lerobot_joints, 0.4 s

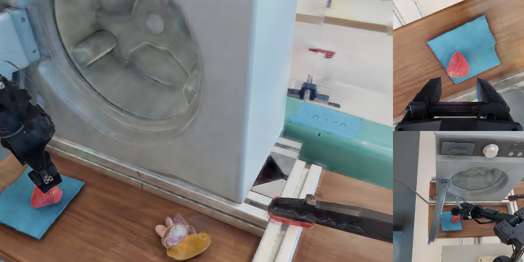R joints 30 18 39 4 19 47, 252 150 81, 18 11 -98, 32 93 17, 48. Camera 54 -212 433, 66 38 -64, 48 -88 -3
{"j1.pos": 30.4, "j2.pos": 17.6, "j3.pos": 39.5, "j4.pos": 3.6, "j5.pos": 19.1, "j6.pos": 46.7, "grip.pos": 100}

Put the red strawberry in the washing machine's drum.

{"j1.pos": 31.0, "j2.pos": 21.7, "j3.pos": 39.0, "j4.pos": 3.9, "j5.pos": 15.6, "j6.pos": 46.9, "grip.pos": 100}
